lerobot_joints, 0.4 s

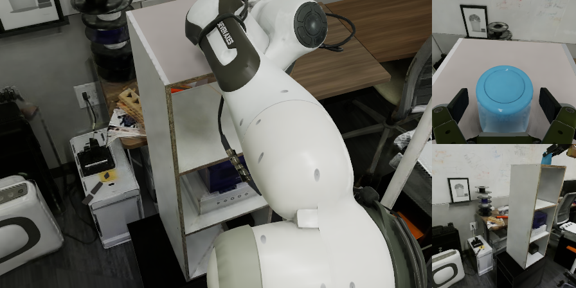R joints -6 -10 -7 -117 51 157 -62, 669 -140 354, 85 14 -50, 16 -99 0, 88. Camera -146 148 942, 62 -22 -75, -33 -94 0
{"j1.pos": -6.5, "j2.pos": -10.1, "j3.pos": -6.7, "j4.pos": -117.3, "j5.pos": 51.1, "j6.pos": 157.0, "j7.pos": -62.0, "grip.pos": 100}

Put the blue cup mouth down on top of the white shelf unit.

{"j1.pos": -6.6, "j2.pos": -10.1, "j3.pos": -6.5, "j4.pos": -117.0, "j5.pos": 50.6, "j6.pos": 157.0, "j7.pos": -61.5, "grip.pos": 100}
